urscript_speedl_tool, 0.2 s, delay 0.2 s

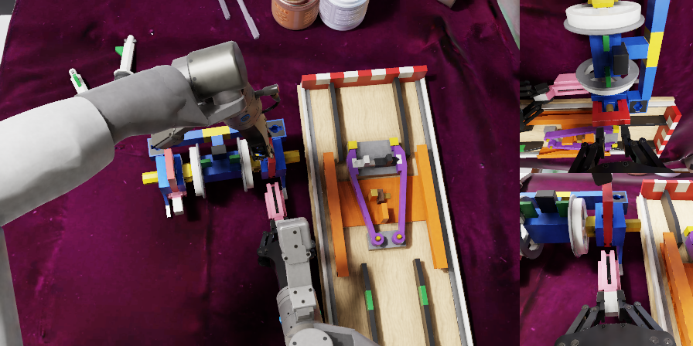R 32 1067 266, -14 49 86, 99 -1 17, 14. L 9 973 373, 25 97 4, -16 0 99, 21. Camera 1113, 0 95 32, 100 0 0

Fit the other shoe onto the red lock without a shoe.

speedl(in_tool([-0.007, 0.002, -0.001, 0.00, 0.00, 0.00]), a=5) # right
rq_move(255) # right
speedl(in_tool([0.000, 0.000, 0.000, 0.00, 0.00, 0.00]), a=5) # left
rq_move(181) # left
